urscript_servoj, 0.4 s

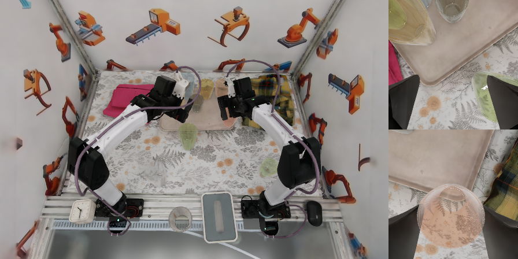R joints 19 95 76 -33 -1 -1, 394 -168 137, 56 22 -80, 35 -94 -1, 77. L joints -33 95 83 -34 -1 2, 374 68 185, 59 -38 -71, -55 -84 -1, 95. Camera -137 -6 946, 48 0 -88, 1 -100 0
servoj([0.3346, 1.6663, 1.3305, -0.5812, -0.0243, -0.0172]) # right
rq_move(49) # right
servoj([-0.5830, 1.6626, 1.4551, -0.5857, -0.0174, 0.0403]) # left
rq_move(1) # left

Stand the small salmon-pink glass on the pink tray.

servoj([0.3431, 1.9456, 1.6696, -0.6109, -0.0535, -0.0668]) # right
rq_move(159) # right
servoj([-0.6808, 1.4716, 1.2696, -0.5350, 0.0067, 0.0566]) # left
rq_move(0) # left
